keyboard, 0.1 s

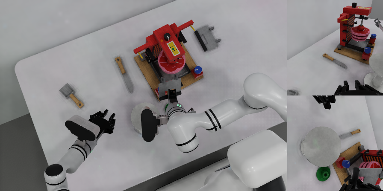R 93 1258 296, -3 85 52, -6 -53 85, 13. L -115 1308 244, 37 64 67, 88 0 -48, 20. Camera 1420, 0 97 23, 100 0 0

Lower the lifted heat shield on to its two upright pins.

R> a21 r5 w3 e3 j7 x13 L> x1
